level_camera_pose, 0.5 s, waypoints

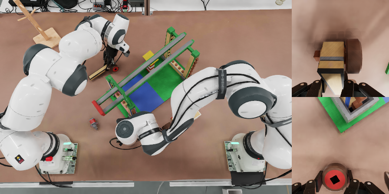R -97 1021 117, 0 100 0, 99 0 11, 52. L -272 1002 586, -41 82 -41, 49 -18 -85, 32. Camera 1036, -1 94 35, 100 1 0
R476755279500600500599500511052 L432751397459582459549482415032

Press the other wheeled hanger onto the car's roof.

R476749279500600500599500511012 L432744396460582459549481415000
